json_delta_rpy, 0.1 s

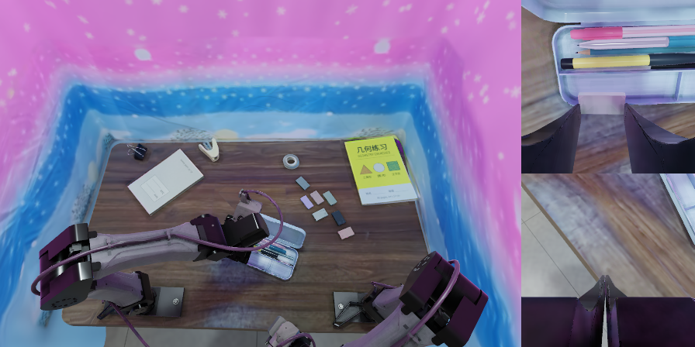R -64 -41 57, 58 68 -45, 77 -63 5, 0. L 136 55 63, 39 -17 -90, -37 -93 2, 41. Camera -90 -18 891, 49 2 -87, 3 -100 -1

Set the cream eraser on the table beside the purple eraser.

{"left": {"position": {"x": 14.9, "y": -15.6, "z": 21.8}, "rotation": {"roll": 0.6, "pitch": 0.2, "yaw": -3.1}, "grip": 0.35}}
